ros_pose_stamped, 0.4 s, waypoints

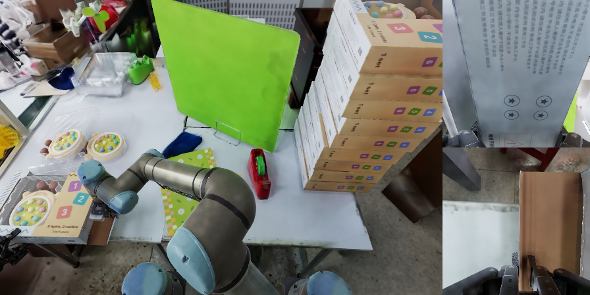R 267 478 60, -1 12 -99, -1 99 12, 14. L 164 770 91, 88 -48 0, 0 0 100, 77. Camera -131 14 997, 62 5 -78, 5 -100 -2
right_pose: {position: {x: 0.2665, y: 0.4784, z: 0.0599}, orientation: {x: 0.007, y: -0.998, z: -0.060, w: 0.006}}
right_gripper: {position: 0.0136}
left_pose: {position: {x: 0.1636, y: 0.7697, z: 0.0911}, orientation: {x: 0.609, y: 0.361, z: 0.358, w: 0.609}}
left_gripper: {position: 0.0767}

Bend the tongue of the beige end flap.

right_pose: {position: {x: 0.2650, y: 0.4800, z: 0.0575}, orientation: {x: 0.006, y: -1.000, z: 0.018, w: 0.005}}
right_gripper: {position: 0.0001}
left_pose: {position: {x: 0.1636, y: 0.7700, z: 0.0911}, orientation: {x: 0.609, y: 0.361, z: 0.358, w: 0.609}}
left_gripper: {position: 0.0368}
